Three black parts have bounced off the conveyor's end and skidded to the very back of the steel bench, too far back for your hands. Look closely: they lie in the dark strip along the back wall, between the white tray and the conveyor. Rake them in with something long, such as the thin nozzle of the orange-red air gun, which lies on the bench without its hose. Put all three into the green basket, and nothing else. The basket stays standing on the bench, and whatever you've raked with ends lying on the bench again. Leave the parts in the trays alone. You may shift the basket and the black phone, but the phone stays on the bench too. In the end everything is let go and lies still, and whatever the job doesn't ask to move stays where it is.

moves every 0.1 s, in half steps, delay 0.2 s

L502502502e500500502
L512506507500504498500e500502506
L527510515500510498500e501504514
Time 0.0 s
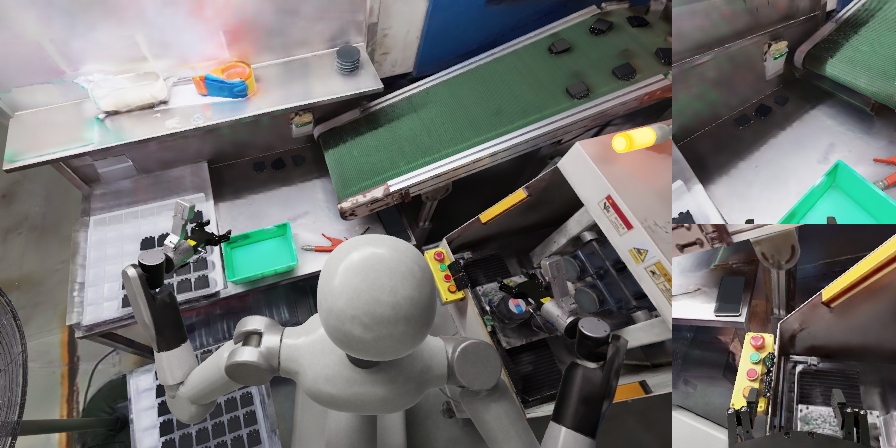C563 R627752336474558577594498533070e611728215 L413750375533558575591503458070e409755264

L537516524500514496500e499506524
L552520529500518496500e500508530
L564524535500522494500e500510536
L574526536502524494500e500508542
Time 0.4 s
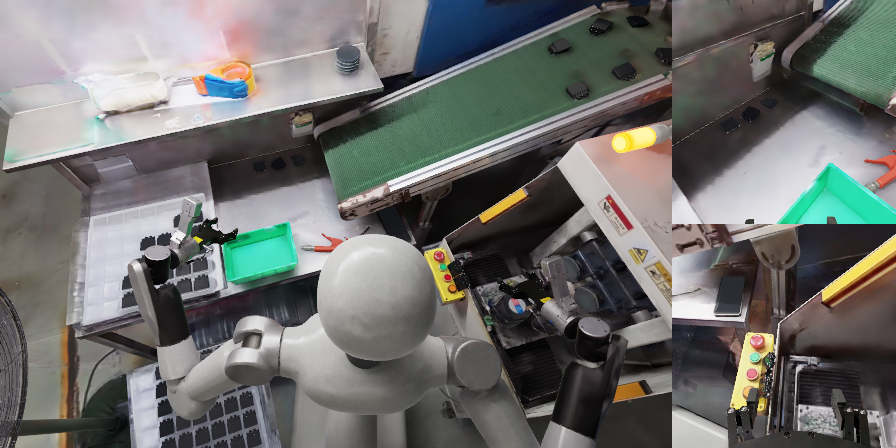C563 R627752336474558577594498533070e611728215 L419753379540557572587501451070e409756267

L584528537500528494500e501508546
L594530537500530496500e501506552
L600530535500532498500e499504556
L606532530500534500500e501500558
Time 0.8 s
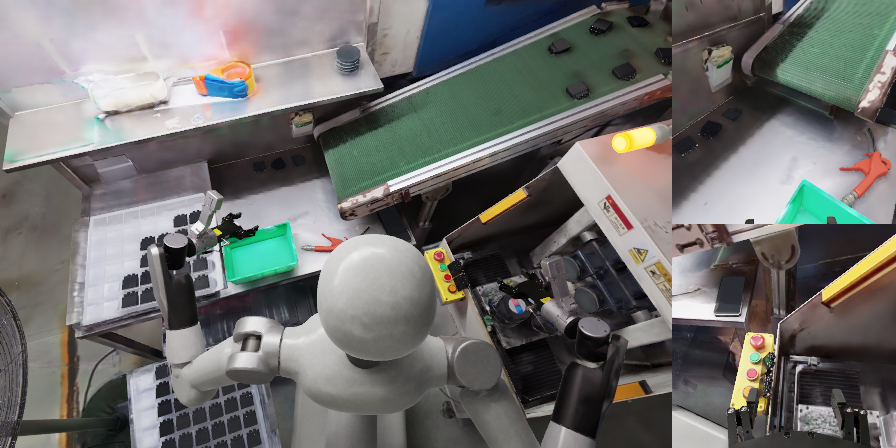C563 R627752336474558577594498533070e611728215 L435759386554555563577497436070e409758275

L608534526500536502500e499498560
L607536520500536504500e501494562
L603538512500536506500e501490562
L597542507500536506500e501486560
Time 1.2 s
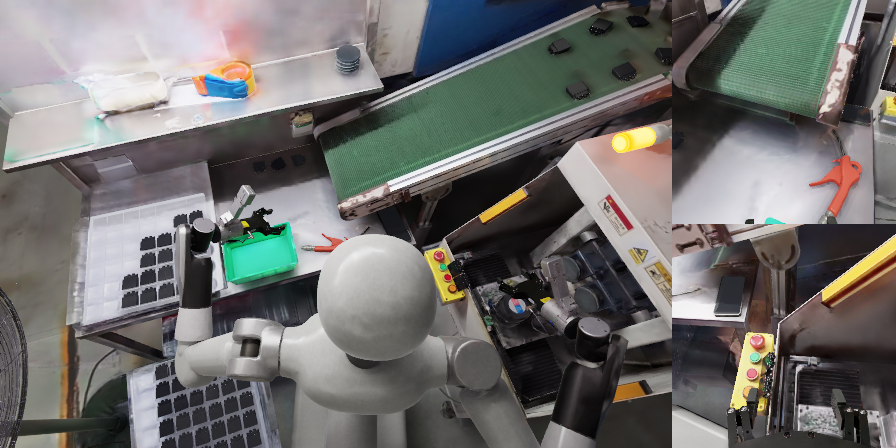C563 R627752336474558577594498533070e611728215 L457767391568556547559497419070e409758286

L588544501498534508500e501482560
L580546496499534512500e501480558
L570546492499532514500e501478556
L555550489499530514500e501476550
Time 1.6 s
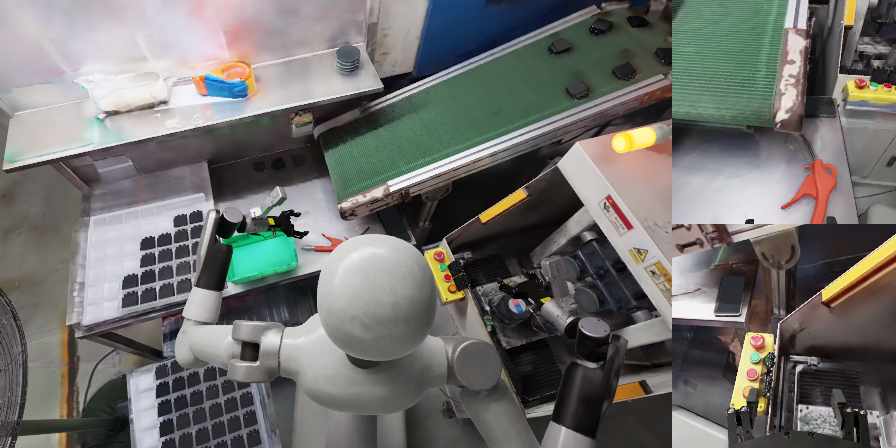C563 R627752336474558577594498533070e611728215 L476776391575559529537499407070e409755298

L543550486499528514500e499474546
L531548486499526516500e498474542
L521546487501522516500e500474538
L511542487499520514500e500476532
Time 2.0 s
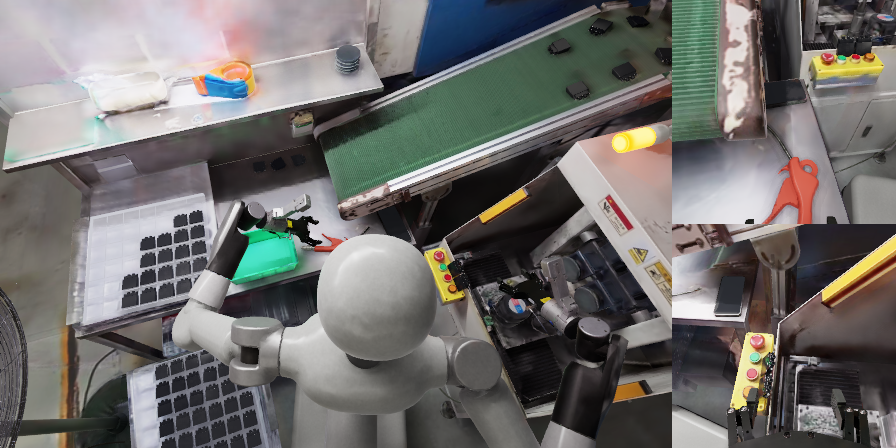C563 R627752336474558577594498533070e611728215 L487787388573567512516500401070e409751308

L503538490499516514500e500478528
L498532492501514512500e499480522
L496526494501512510500e499482518
L494520498500506508500e499486514
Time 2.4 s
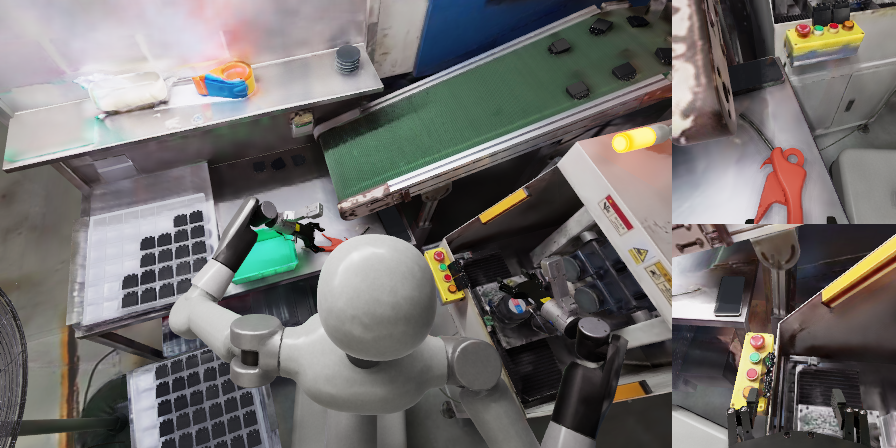C563 R627752336474558577594498533070e611728215 L490795385567574502502500400070e409747314

L496510500e498492508
L496504500e500496502
hold
hold
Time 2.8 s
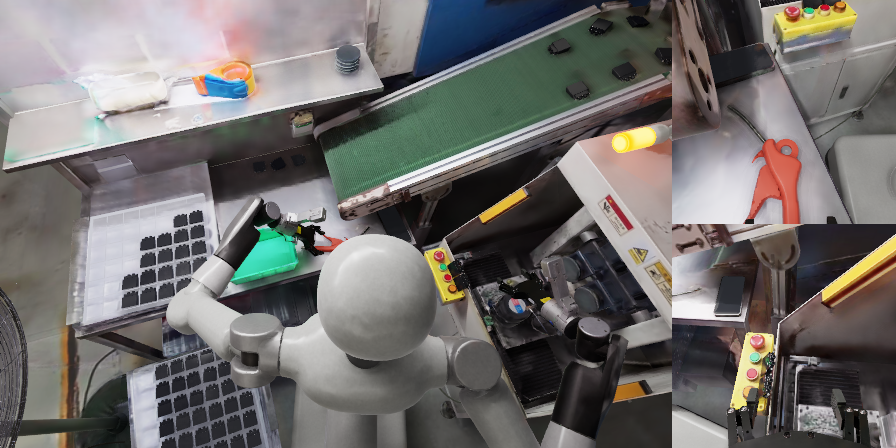C563 R627752336474558577594498533070e611728215 L489799384564577499498500400070e409744316

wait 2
L502508500500502500472
L506518498498502500472
L510526497498502500481
L512526495e499490510
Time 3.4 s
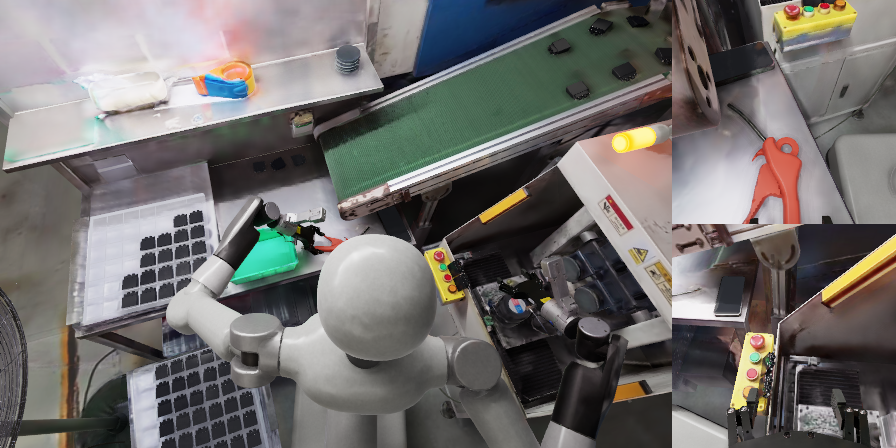C563 R627752336474558577594498533070e611728215 L489800384564577499498500400053e409744316

L508526496e496486508
L498526500
L500524500
L506526498
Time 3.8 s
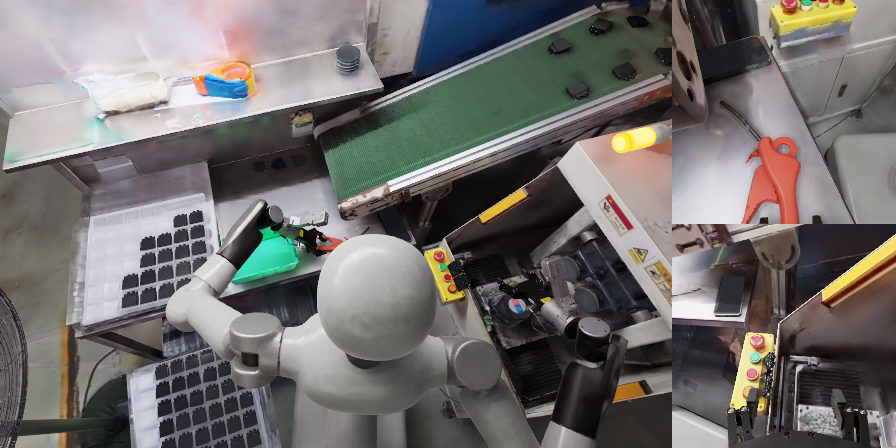C563 R627752336474558577594498533070e611728215 L491805384564577498497500400042e410744317

L506518498500500500460
L504508498500500500460e498492506
L502502498500500500471e496490506
L498500498500502502480
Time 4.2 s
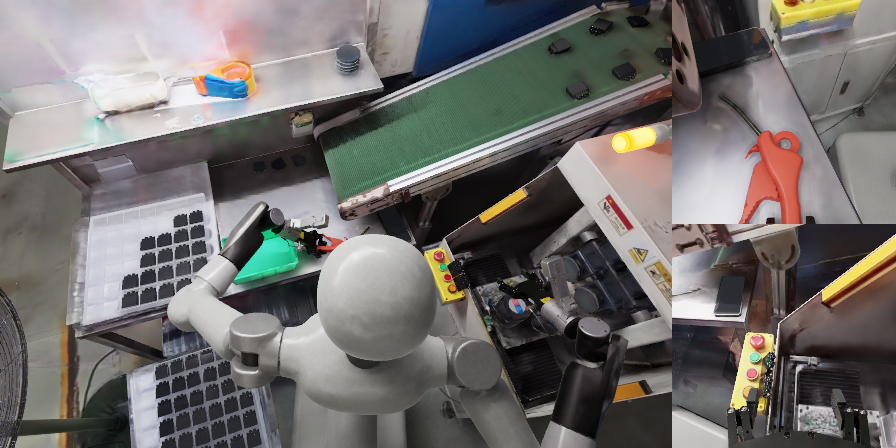C563 R627752336474558577594498533070e611728215 L491808384564577498497500400026e410744317

L498500500500500502480
L498502500500500500480
L506484502501498510490
L512466503501498522490
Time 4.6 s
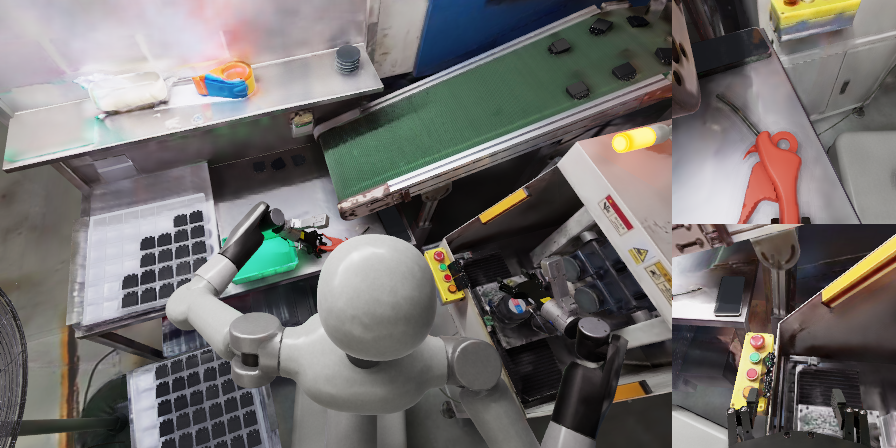C563 R627752336474558577594498533070e611728215 L491808384564577498497500400021e410743318

L520442505504498530490
L528428506504496532490
L510430501495488524490e506448544
L488440495489480517490e494442528
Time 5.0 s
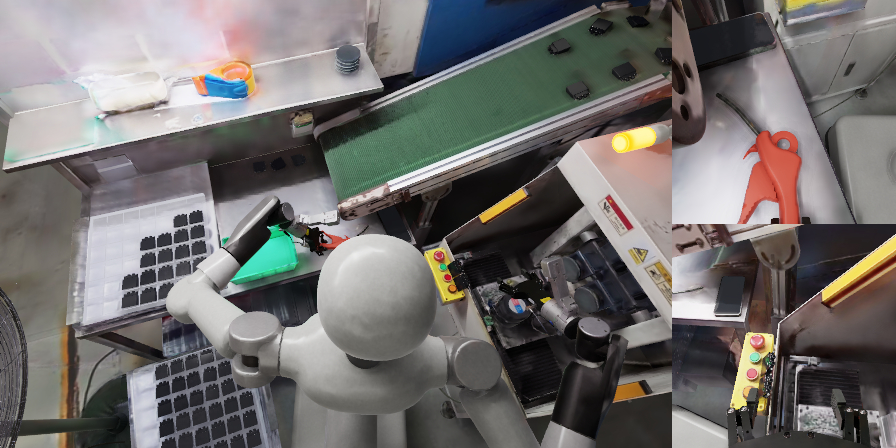C563 R627752336474558577594498533070e611728215 L492802384549587500501500400022e410739322

L458454496485474513490
L453460491482472505490
L451466489480470503490
L451466489480470503490e473458487
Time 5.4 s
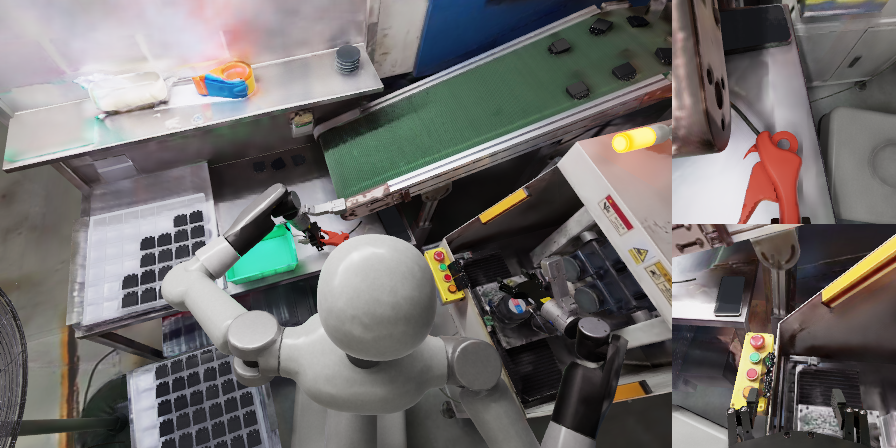C563 R627752336474558577594498533070e611728215 L489791382539592498517490402022e410730327

L452464493482468501490e473456485
L444464501484466501490
L450464509486466495490
L457462516487466491490
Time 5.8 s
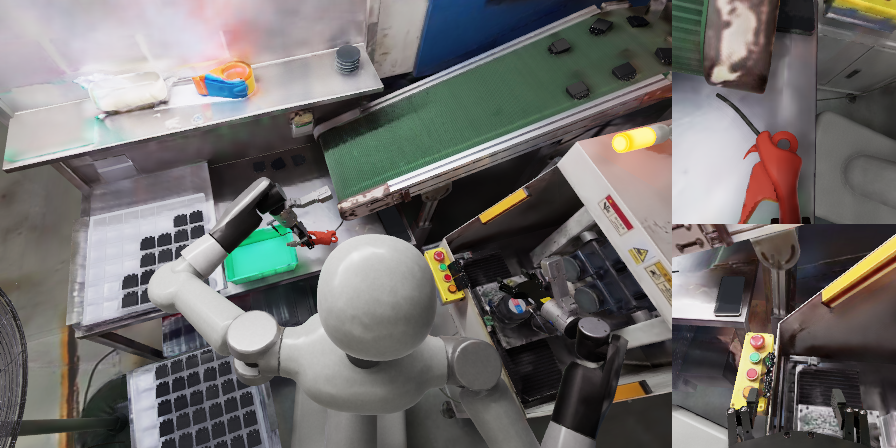C563 R627752336474558577594498533070e611728215 L479785380539592493538477411022e405724324

L459464526491466486490e475464477
L458464538497466486490
L460466542499466484490
L464466542499468482490
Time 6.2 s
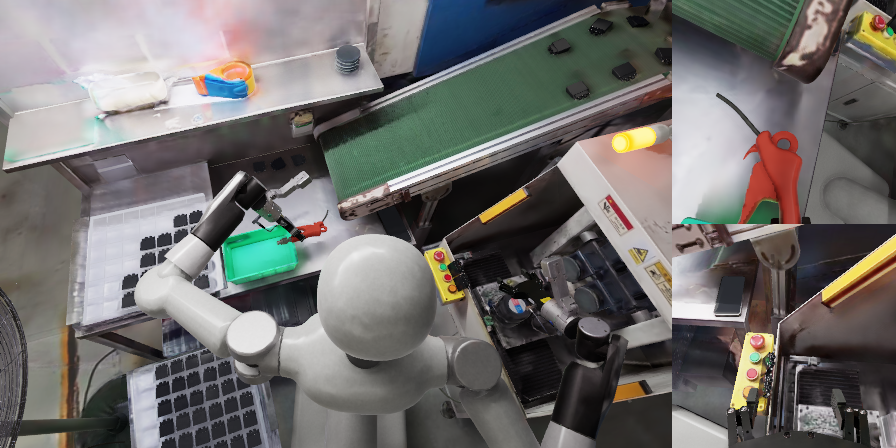C563 R627752336474558577594498533070e611728215 L471778383548587496556466425022e400719319

L464468544499468482490
L466466544501466480490
L466466544501466480490
L466468542499468480490
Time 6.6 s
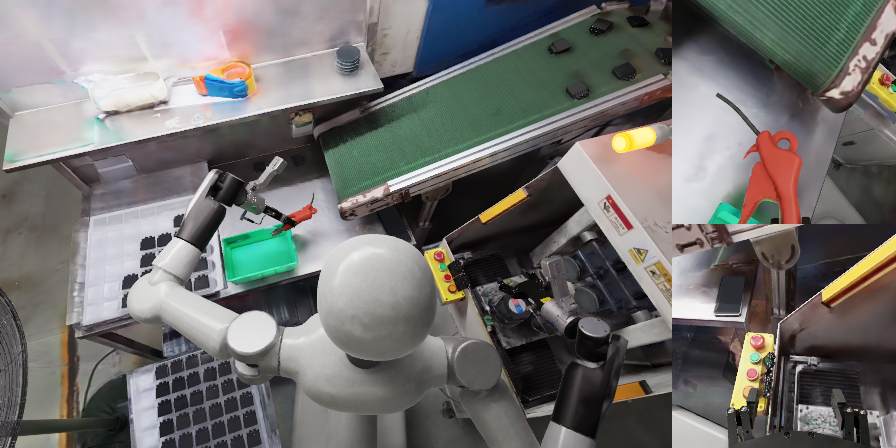C563 R627752336474558577594498533070e611728215 L465771392559580508567457439022e397718315

L468468542499468480490
L468468542499468480490e489486483
L472474536499474484490e489480487
L472478530499478490490
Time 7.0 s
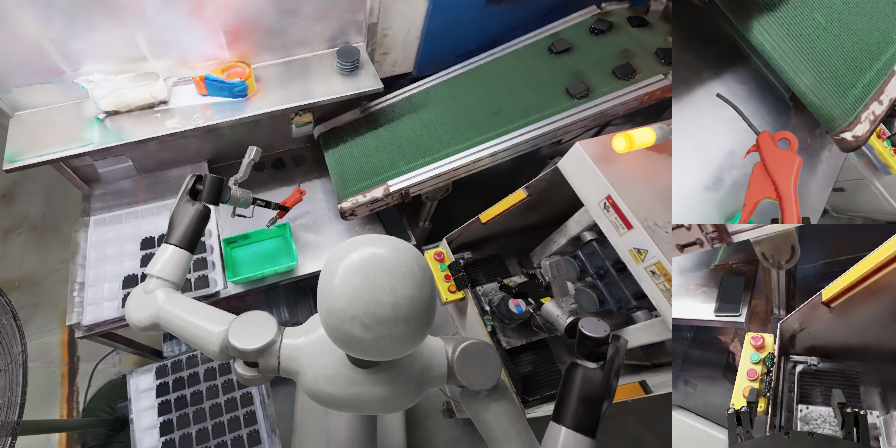C563 R627752336474558577594498533070e611728215 L459764401567571523572446456022e396720311

L487486517502488494490
L494494506
hold
hold
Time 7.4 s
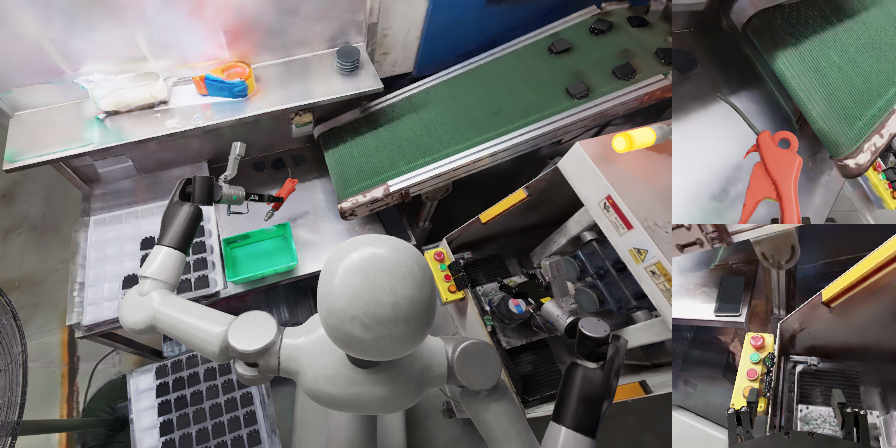C563 R627752336474558577594498533070e611728215 L455760405568566531573441465022e394718309

hold
L507498512500498496490e502502506
L520502541503492488490e513512523
L540508580505484480490e526524545
L556520609502476472490e544536564
L565532633500466466490e558542575
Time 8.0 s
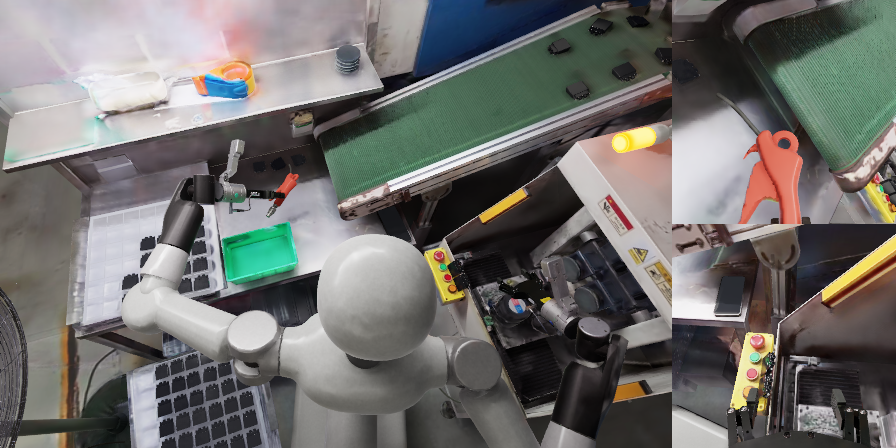C563 R627752336474558577594498533070e611728215 L457760412570561536571438467022e397719312

L564546641496458466490e572546578
L558564637490454470490e582546576
L551576623486454473490e588542569
L542584602483456479490e587536559
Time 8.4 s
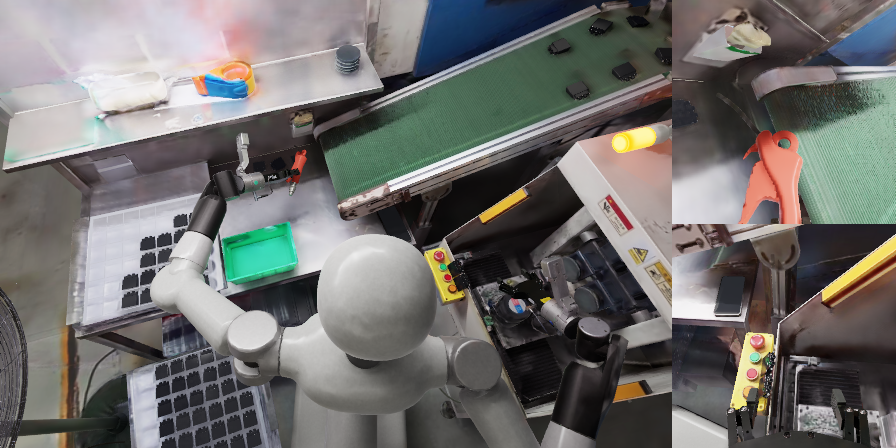C563 R627752336474558577594498533070e611728215 L468766439570545555561422485022e408727326

L532582576483460485490e579530546
L525566551485468489490e564522531
L518544527490482495490e539512518
L509518510496494498490e519504509
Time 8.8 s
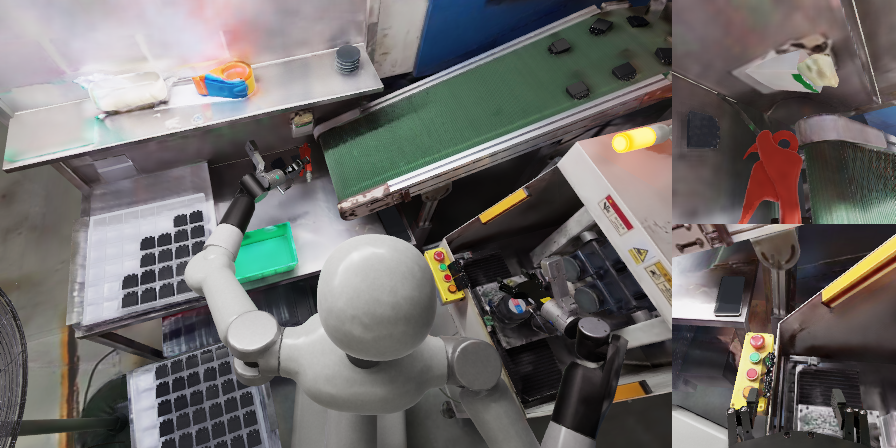C563 R627752336474558577594498533070e611728215 L474781459556542571550414512022e423734337

L504502504
hold
L502496502
L504496502
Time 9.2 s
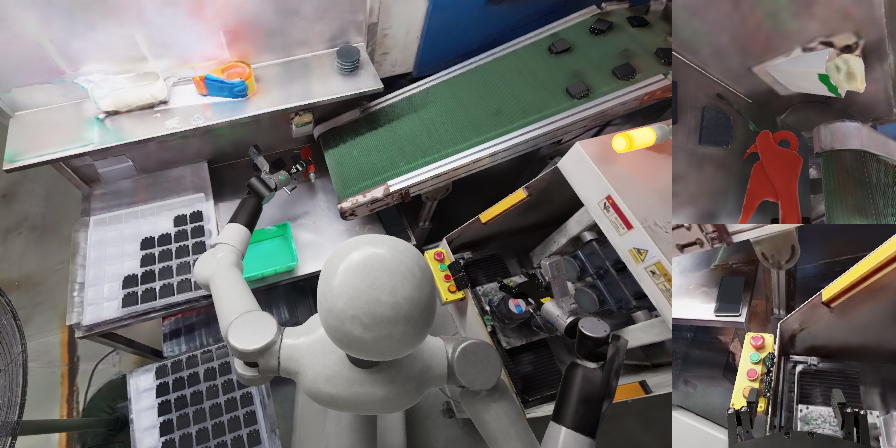C563 R627752336474558577594498533070e611728215 L475786461553544572548414517021e428735338

L504496502
L504498500
hold
hold
hold
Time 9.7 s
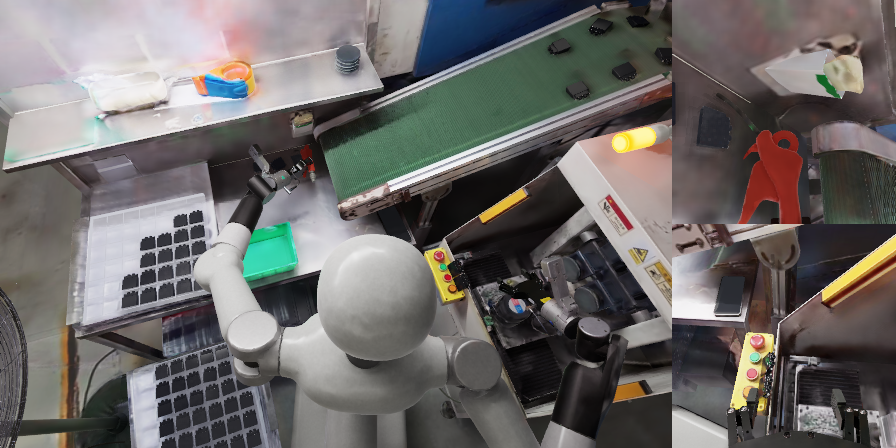C563 R627752336474558577594498533070e611728215 L476785461553544573548414517021e428735339

hold
L502502496e494502496
L509502483e481504487
L516502465e465508474
L521504449e452508465
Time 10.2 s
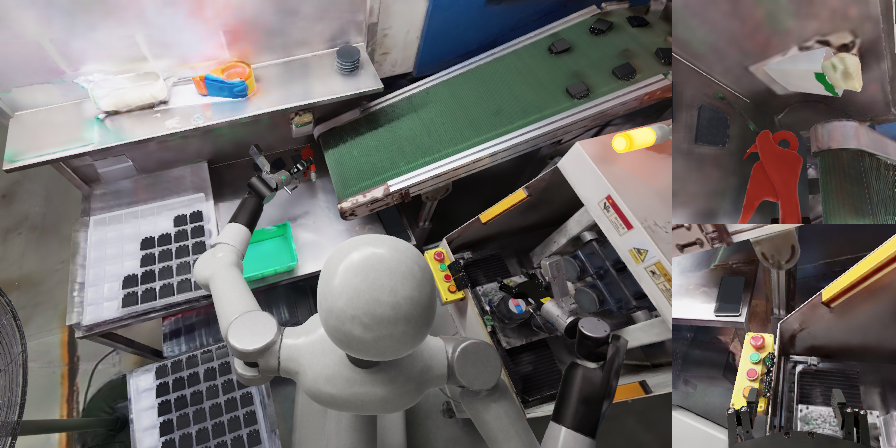C563 R627752336474558577594498533070e611728215 L476785461553544573548414517021e426735338

L523504441e452506463
L521504443e458504466
L514504457e473502475
L505502480e487502489
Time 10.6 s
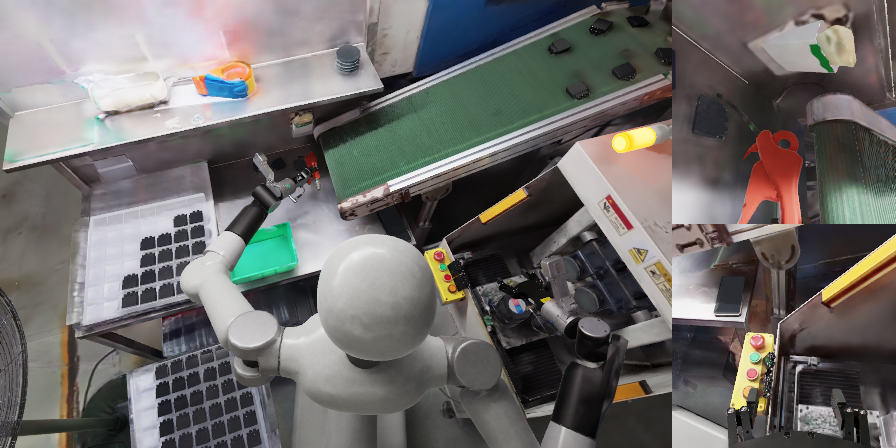C563 R627752336474558577594498533070e611728215 L481785451553544573548414517021e419736332

L500502494
hold
hold
hold
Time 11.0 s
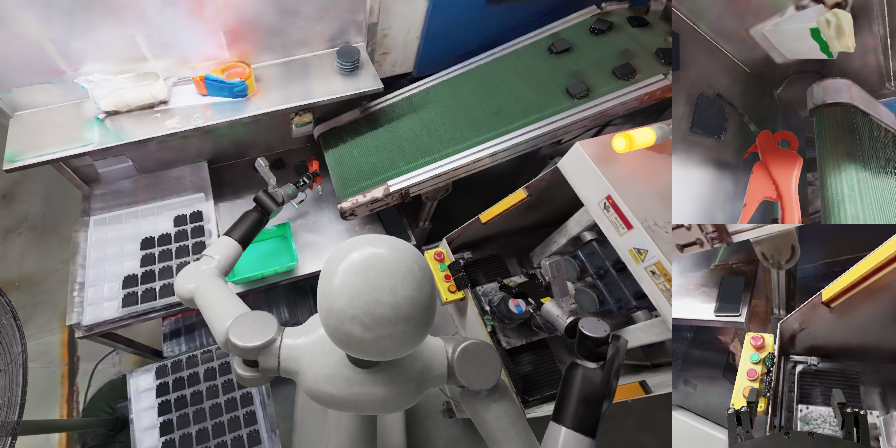C563 R627752336474558577594498533070e611728215 L482785447553544572548414517021e416737329

L499500490
L503500480
L505502476
L505502476e493526476
L505502474e494530472
L506502472
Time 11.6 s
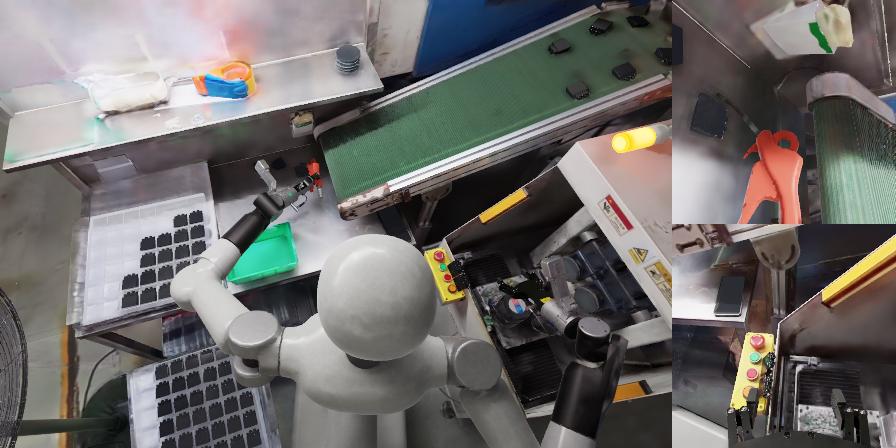C563 R627752336474558577594498533070e611728215 L483785444553544573548414517021e414737327

L507502474498500500490
L505500476
L505496476e495520478
L505492478e497522476
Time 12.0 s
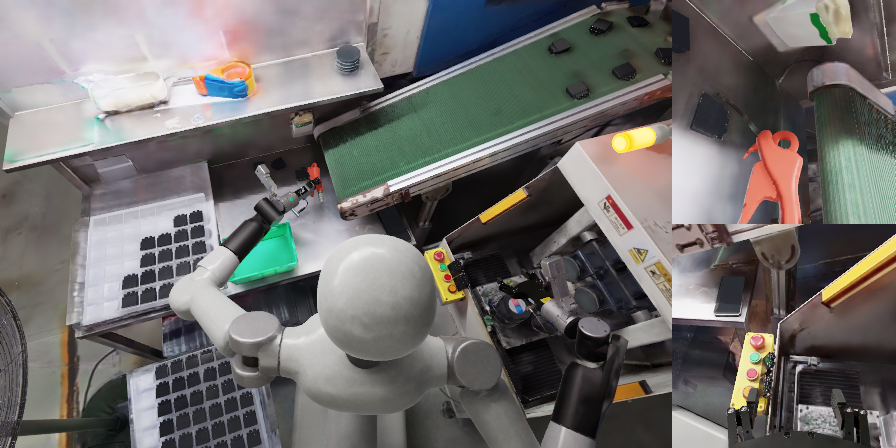C563 R627752336474558577594498533070e611728215 L484785439553544572548414518021e412741323

L490468499
L475444517
L458442532
L458456532e502498504
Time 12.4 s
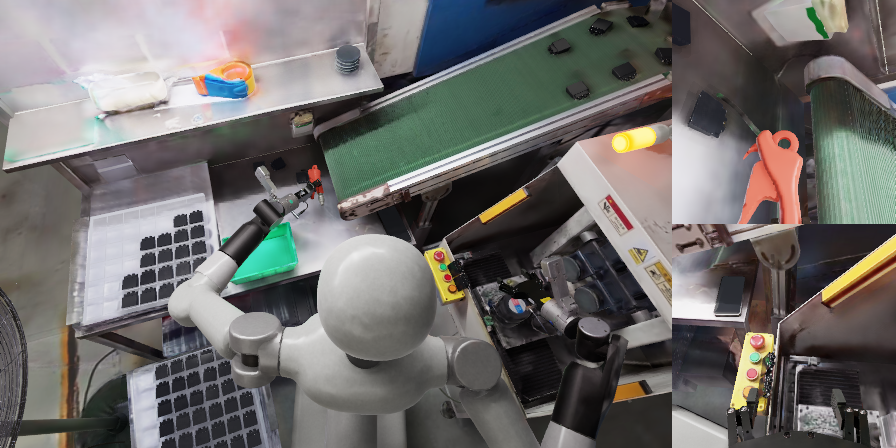C563 R627752336474558577594498533070e611728215 L483782436553545572548414518021e411742320

L473480518e506506502
L494492506
L504504498
L504502500
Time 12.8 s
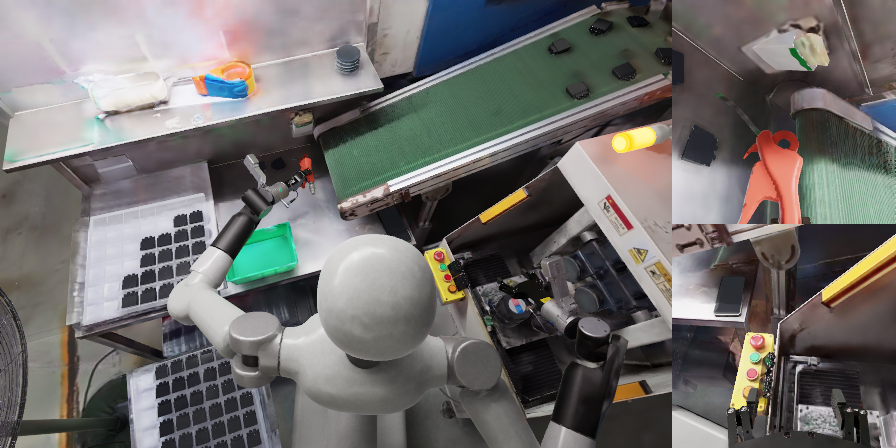C563 R627752336474558577594498533070e611728215 L476774441552544573548414518021e410741321

L504502500
hold
hold
hold
hold
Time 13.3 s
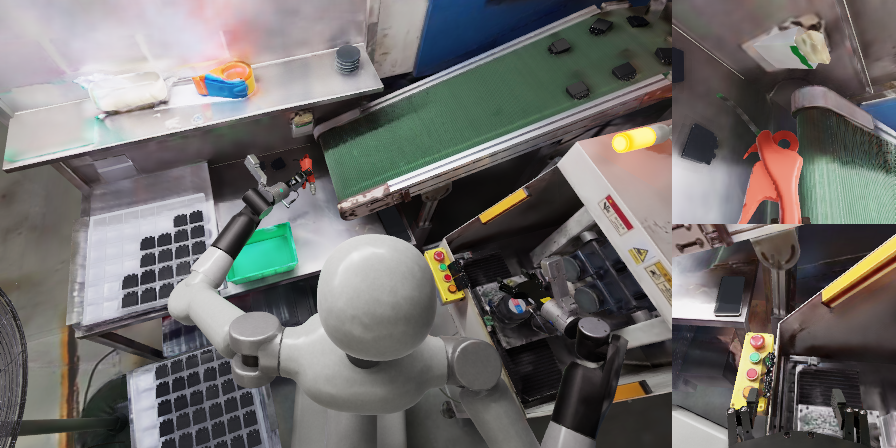C563 R627752336474558577594498533070e611728215 L477774441553545572548414518021e411741321

L494500506e502500502
L479504523504500502490e509500510
L458506546506498502490e515500517
L443514557506498502490e523500527
L433520558e528498531
L431526550e530496532
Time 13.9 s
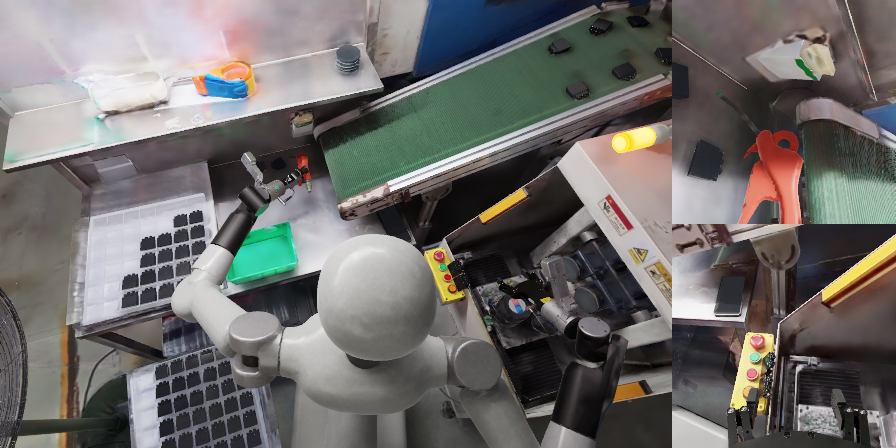C563 R627752336474558577594498533070e611728215 L471777446552543573549414516021e413741323

L436530538498498498490e530496530
L447530525496500496490e528494529
L461524516496500496490e523494523
L476514509e515496515
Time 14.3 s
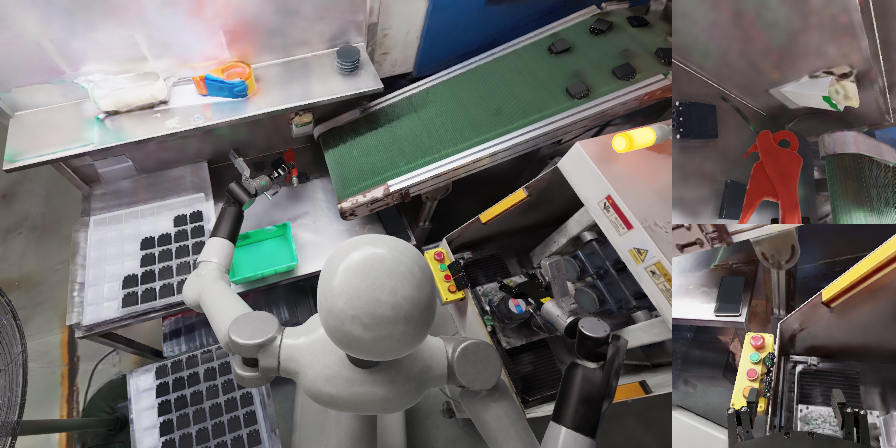C563 R627752336474558577594498533070e611728215 L458783455553543573549414516021e418741329

L492502504e506498506
L498496502
L500494502
L500496502
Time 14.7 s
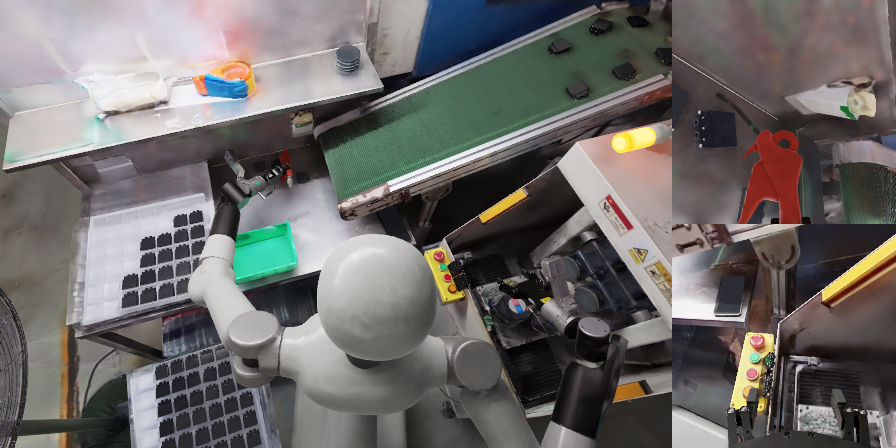C563 R627752336474558577594498533070e611728215 L454786456553544572548414517021e421740331

L500496502
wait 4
L502500496e496502494
L509502481e483510479
L514506463e468518460
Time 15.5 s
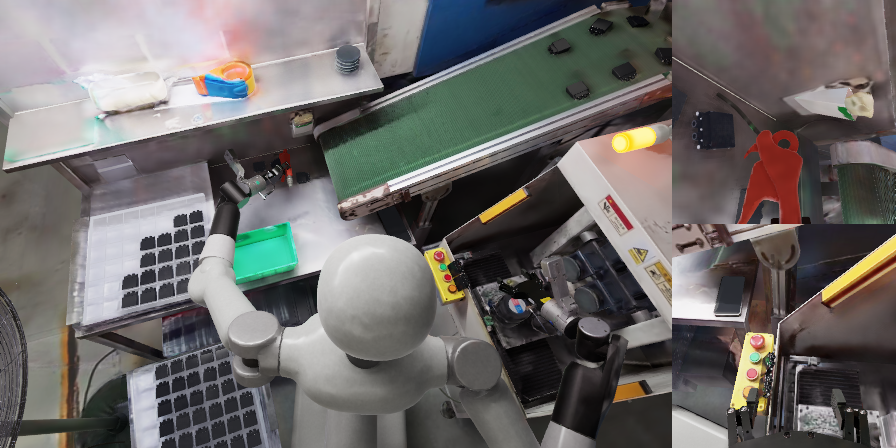C563 R627752336474558577594498533070e611728215 L455785456553544573548414517021e420740331

L517508445e457520444
L523506437e455518440
L523504439e461512446
L516504455e474506463
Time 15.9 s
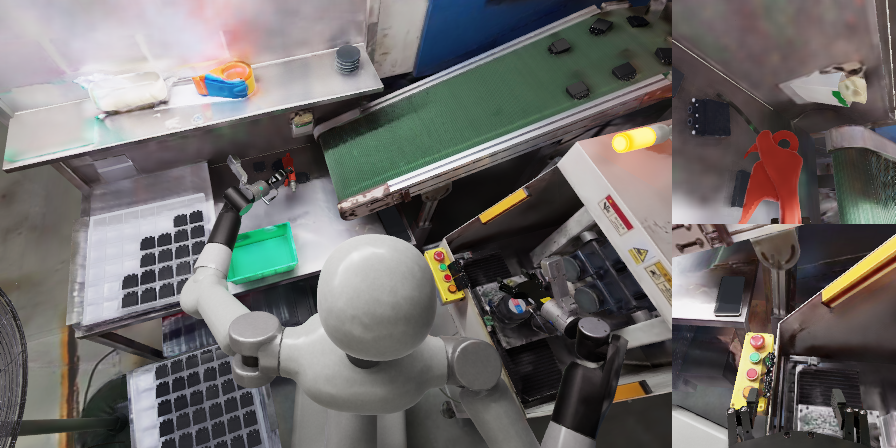C563 R627752336474558577594498533070e611728215 L458785449553543573547414516021e415743324

L505504478e487502483
L498506492
L496504498
L496502498
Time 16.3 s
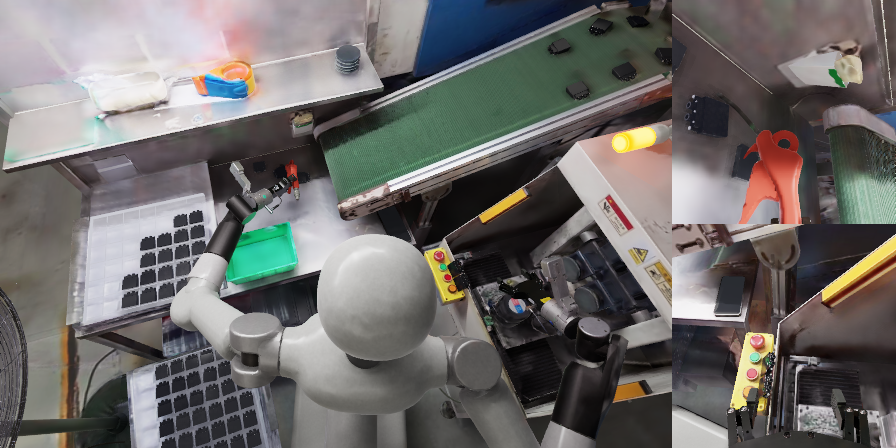C563 R627752336474558577594498533070e611728215 L462785442553543573548414516021e411744318

L496502498
L496502498
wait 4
L503502490
L507502480
L509502475
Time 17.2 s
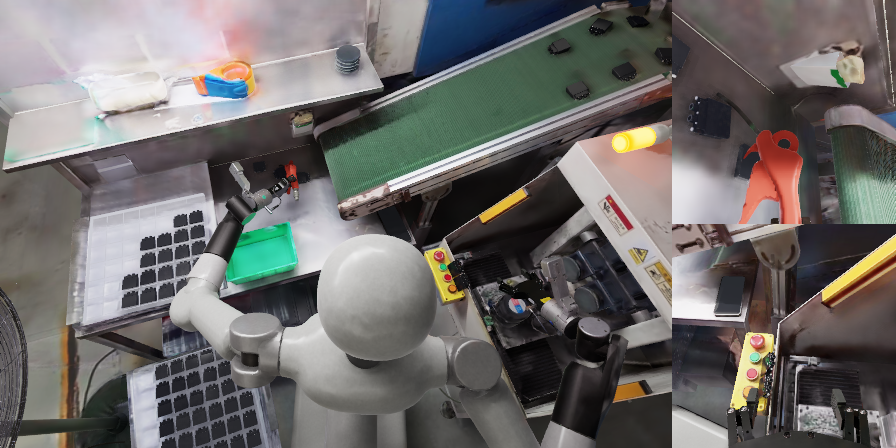C563 R627752336474558577594498533070e611728215 L461785442553544573548414517021e410744317

L507502476
L507502476
L507502474
L497476490
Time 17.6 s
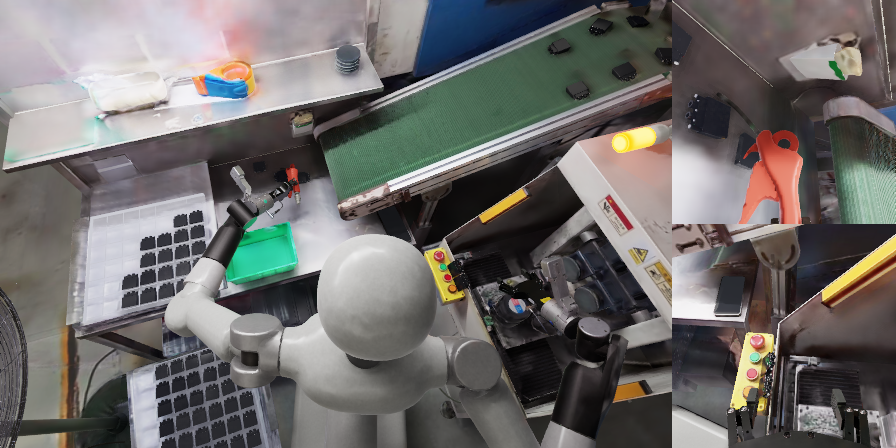C563 R627752336474558577594498533070e611728215 L463785437553544573548414517021e408744314

L488452507e498498498
L464434534500496500490e507496514
L447436551502492498490
L435440560502490498490
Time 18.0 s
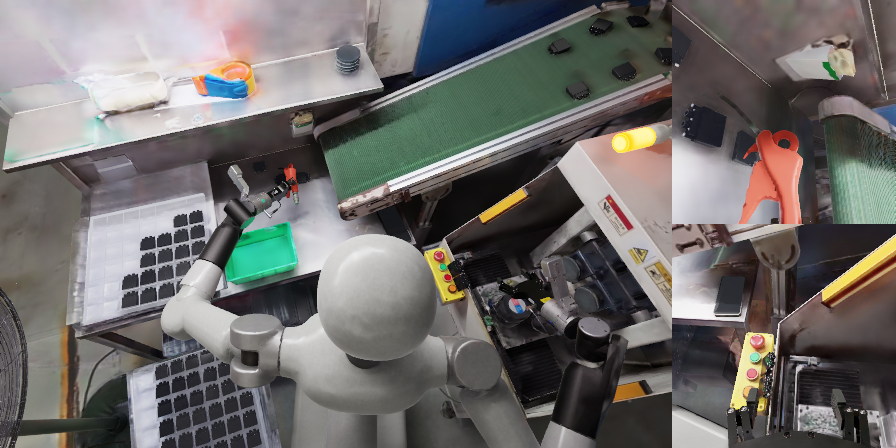C563 R627752336474558577594498533070e611728215 L461780436553545572548414518021e406743313

L435440560502490498490
L449448551502492498490
L460458540
L481478521e515500519
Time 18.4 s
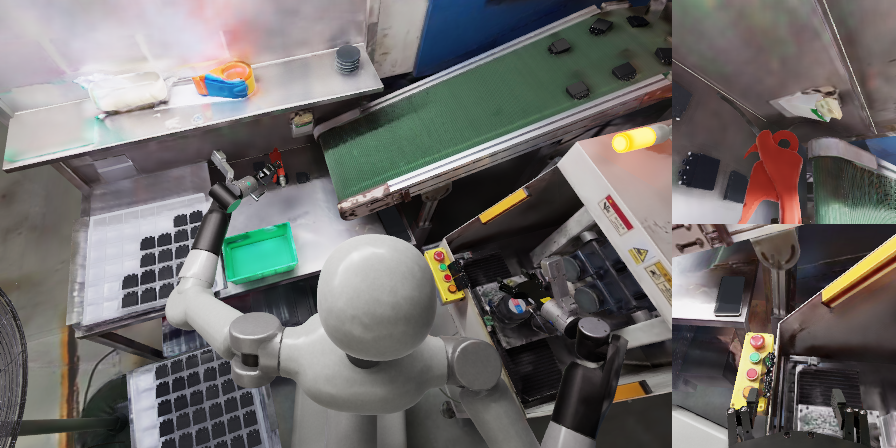C563 R627752336474558577594498533070e611728215 L448769447548544576546414521021e408740318

L494490508e510508507
L506500502
L504504500
hold
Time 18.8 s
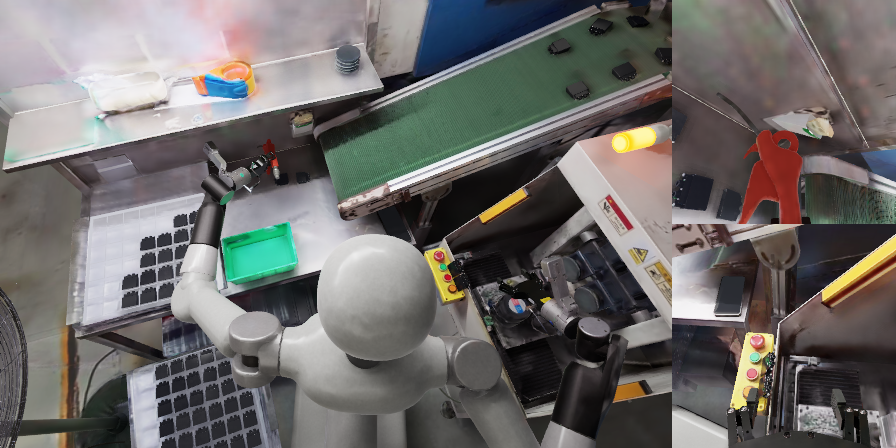C563 R627752336474558577594498533070e611728215 L444765451547543577546413521021e410739321

hold
hold
hold
hold
hold
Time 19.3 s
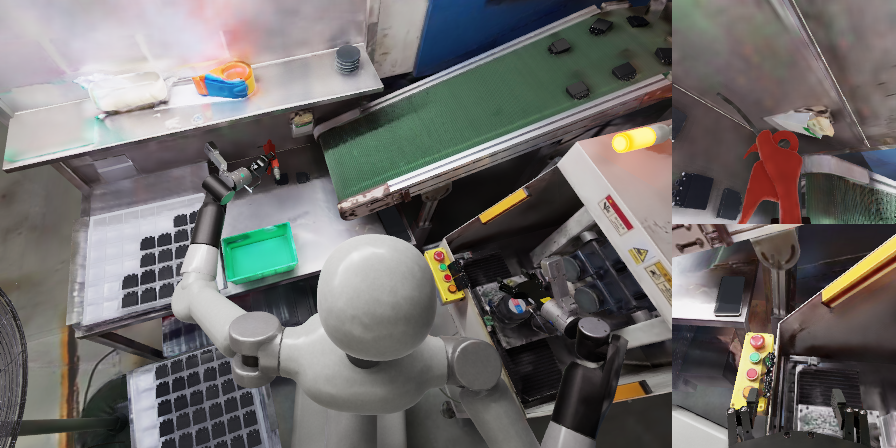C563 R627752336474558577594498533070e611728215 L445765451548543576546413521021e411740322

L496512504500498500490e504502502
L489542513e512508507
L483576517e523512515
L483596513e527514519
L486590505e525512517
L494562500e517508511
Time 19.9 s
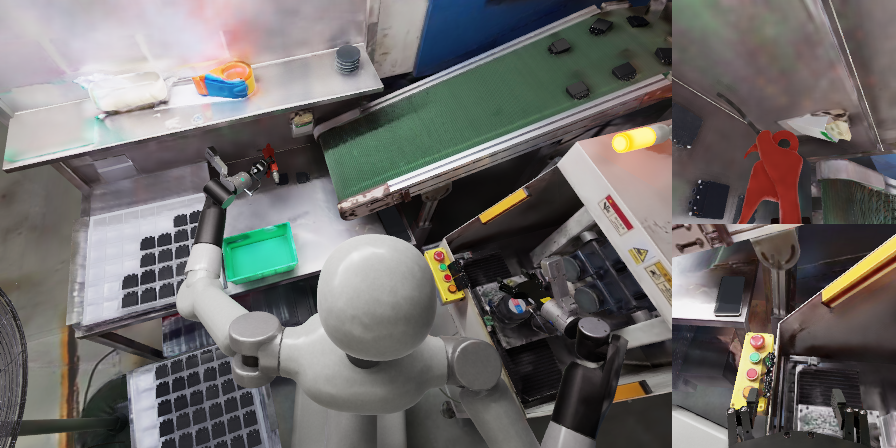C563 R627752336474558577594498533070e611728215 L442776453547543577546414521021e413741324

L498526500e508504506
hold
L502494502
L502494502
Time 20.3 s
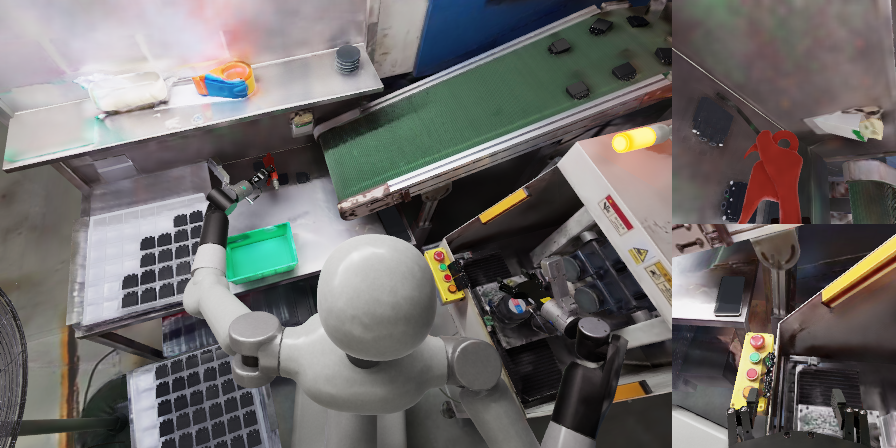C563 R627752336474558577594498533070e611728215 L440787453547544577546414522021e416743325

L502494502
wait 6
L499500490
L503500480
L500506472
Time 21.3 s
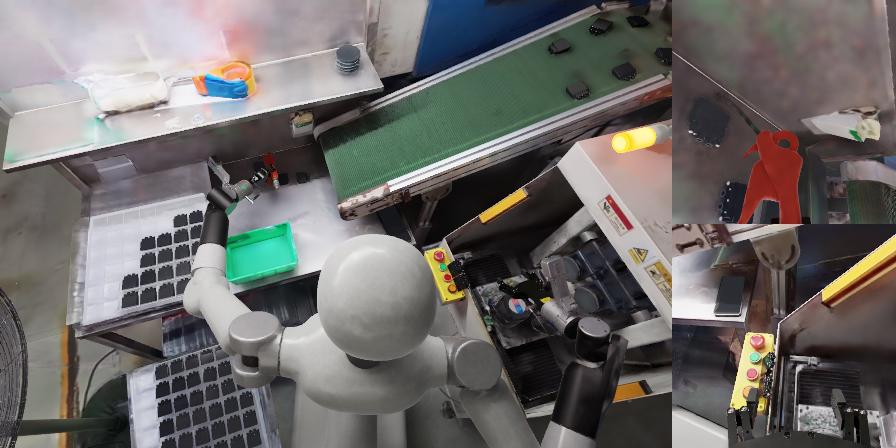C563 R627752336474558577594498533070e611728215 L441785453547543577545413521021e416743325

L498506472
L497506480
L497506482
L499506482
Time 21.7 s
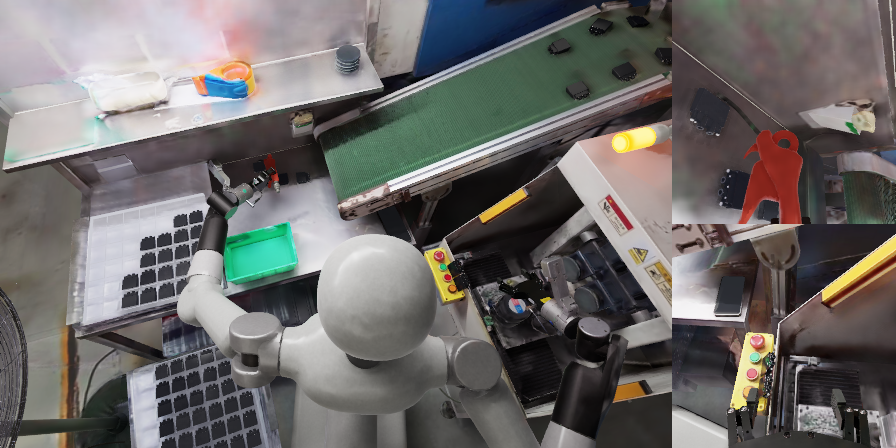C563 R627752336474558577594498533070e611728215 L442785449547543577545413521021e413744320

L499506482
L499506482
L499504482
L497506484
